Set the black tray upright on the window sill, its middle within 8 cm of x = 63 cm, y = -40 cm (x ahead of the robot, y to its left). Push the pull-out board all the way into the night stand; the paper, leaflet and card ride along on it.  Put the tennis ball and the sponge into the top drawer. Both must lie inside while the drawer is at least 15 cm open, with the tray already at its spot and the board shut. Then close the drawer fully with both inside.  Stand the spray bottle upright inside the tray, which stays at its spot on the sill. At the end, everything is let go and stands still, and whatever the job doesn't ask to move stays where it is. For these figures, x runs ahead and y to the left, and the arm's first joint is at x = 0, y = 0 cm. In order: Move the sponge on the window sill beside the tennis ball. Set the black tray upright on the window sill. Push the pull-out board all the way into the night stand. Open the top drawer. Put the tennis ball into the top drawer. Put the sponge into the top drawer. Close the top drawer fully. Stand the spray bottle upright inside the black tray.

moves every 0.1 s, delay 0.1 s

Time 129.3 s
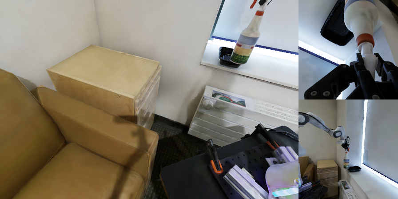C543 R630527439496592538402504481024e614444299

R525505586503508506490
R521516578501507505490
R509528556499504503490
R500533538
R492530522
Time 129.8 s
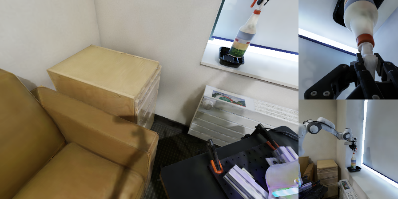C543 R643533463496591542400499493024e637458317

R489524514
R488515511502498498490
R488509511503498498490
R488502510503498497490
R487499507502497497490
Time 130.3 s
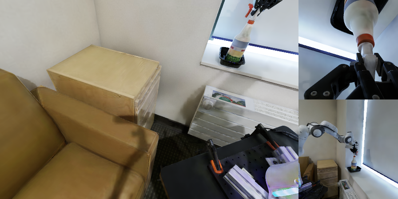C543 R644544466495592540400497494024e640464323

R487499507502497497490
R488499507502497497490
R488499507502497497490
R488499507502497497490
R489499505502498498490
R492499503
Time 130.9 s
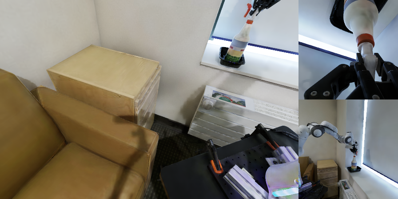C543 R642544467496591541400499493024e639464323

R496499501
R500499498
R501499498
R501499498
R501499497
R501499497
R501499497
R501499497
R501499497
R501499497
R500499498
R500499498
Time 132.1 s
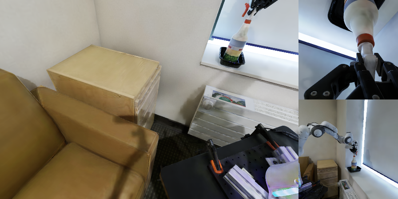C543 R640544468496591542400500492024e638464324

R500499498
hold
hold
hold
hold
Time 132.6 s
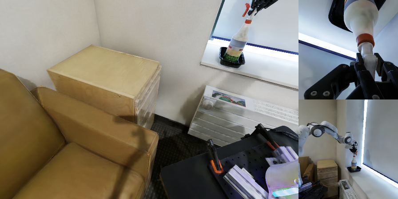C543 R641544467497591542400500492024e638463323

hold
R499499501500499500540
R499498501500499500540
R499498501500499500540
R499504499499499501536
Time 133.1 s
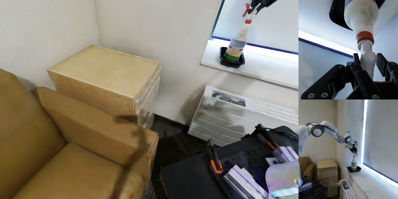C543 R641542468497590543400501492039e638463323

R498510498498499502526
R499512498497500502517
R499502494498499502508
R500491491
R501472485
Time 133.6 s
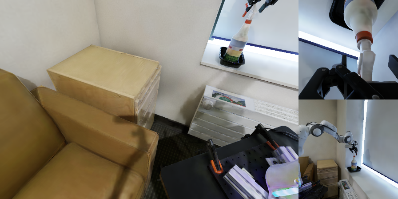C543 R641541467497590543400500493070e638462322

R502458478
R502450472
R502449469498499497500
R501459471498499496500
R501470475498500497500
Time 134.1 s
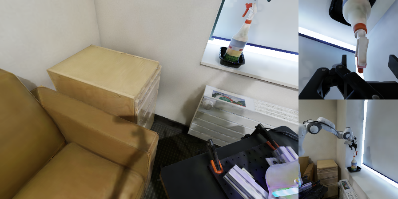C543 R641527463494590543400497492070e636457316

R501484482498500497500
R502494487
R502500491
R502501493
R502500494
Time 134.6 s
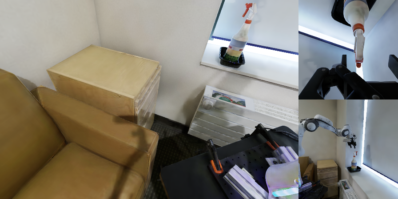C543 R641521459496591542400499493070e632453312

R502499495
R501498496
R500498497
R499498498
hold
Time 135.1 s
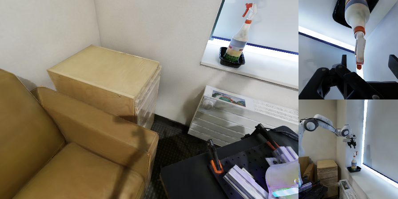C543 R641521457497591542400500492070e632452311

hold
hold
hold
hold
hold
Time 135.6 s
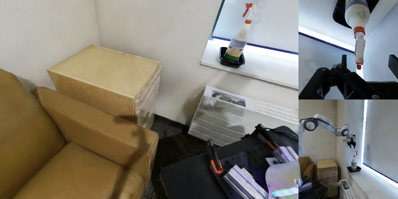C543 R641521457497591541400500492070e631452311

hold
hold
hold
hold
hold
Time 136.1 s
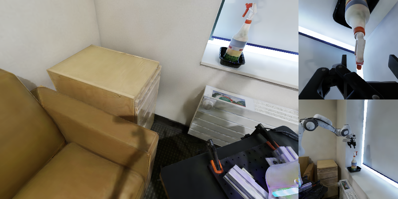C543 R641521457497591541400500492070e631452311

hold
hold
hold
hold
hold
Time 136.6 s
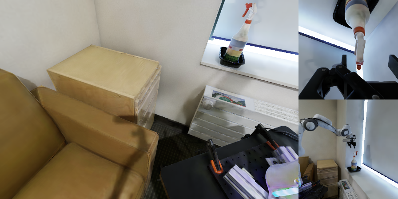C543 R641521457497591541400500492070e631452311

done
